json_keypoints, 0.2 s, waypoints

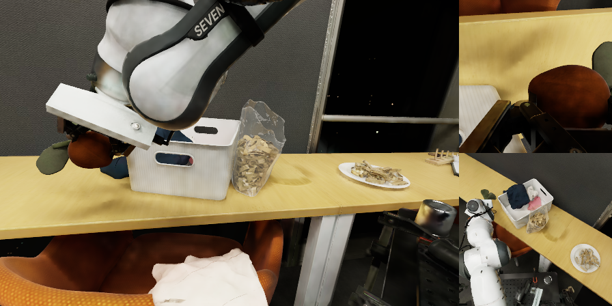R 836 280 138, 59 13 -80, 42 79 44, 64. Camera 346 421 292, 62 -72 -31, -74 -67 6
{"arm": {"points": [764.8, 264.0, 233.9, 818.4, 246.6, 120.0, 853.3, 313.0, 156.9]}}

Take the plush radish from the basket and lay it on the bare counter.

{"arm": {"points": [785.7, 262.5, 151.8, 853.9, 265.3, 50.7, 860.9, 306.1, 66.2]}}
